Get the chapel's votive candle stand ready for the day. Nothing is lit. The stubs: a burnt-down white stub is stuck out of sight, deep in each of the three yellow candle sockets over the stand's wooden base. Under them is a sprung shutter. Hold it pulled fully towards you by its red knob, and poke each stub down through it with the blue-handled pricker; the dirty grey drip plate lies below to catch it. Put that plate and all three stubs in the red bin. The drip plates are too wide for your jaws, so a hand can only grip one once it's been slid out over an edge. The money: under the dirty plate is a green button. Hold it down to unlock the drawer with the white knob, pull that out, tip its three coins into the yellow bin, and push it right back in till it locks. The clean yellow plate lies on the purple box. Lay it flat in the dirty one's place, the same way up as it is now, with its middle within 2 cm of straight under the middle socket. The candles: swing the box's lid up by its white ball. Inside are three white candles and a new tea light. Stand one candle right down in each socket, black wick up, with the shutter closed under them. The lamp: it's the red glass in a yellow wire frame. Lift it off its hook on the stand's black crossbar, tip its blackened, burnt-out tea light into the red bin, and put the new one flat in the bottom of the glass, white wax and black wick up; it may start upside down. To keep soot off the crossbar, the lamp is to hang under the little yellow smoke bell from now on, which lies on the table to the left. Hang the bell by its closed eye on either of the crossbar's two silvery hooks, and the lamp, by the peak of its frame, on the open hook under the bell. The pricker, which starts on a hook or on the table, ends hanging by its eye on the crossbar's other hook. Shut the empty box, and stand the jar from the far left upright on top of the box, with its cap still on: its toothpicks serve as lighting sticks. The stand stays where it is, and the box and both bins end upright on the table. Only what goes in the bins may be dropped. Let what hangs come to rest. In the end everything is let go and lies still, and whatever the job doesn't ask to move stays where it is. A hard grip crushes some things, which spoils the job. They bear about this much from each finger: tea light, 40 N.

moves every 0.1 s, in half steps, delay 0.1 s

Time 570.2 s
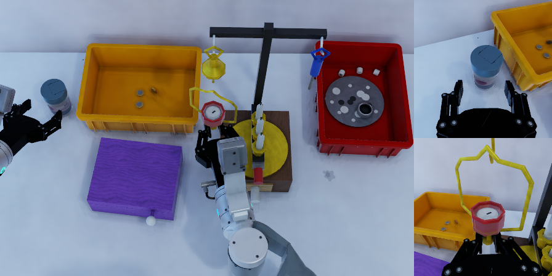C564 R503732376480512597598499520017e582725265 L419751391533546583593500463063e411696259

R499496520 L512512527
R497498520 L506514528
R499498518e499486520 L512512527
R497498512e503486518 L507506518
R497500512 L503506512
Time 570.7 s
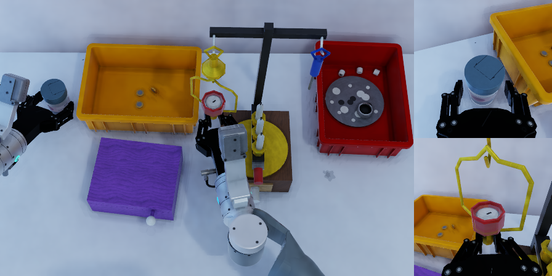C564 R502732381480512597598500520017e581723269 L423754398533545583593500463063e418698267

R499506512 L501506510
R497508512 L503506510
R496504508 L502502506
R498506504 L500500502500500500473
R496510504 L498502500500500500473
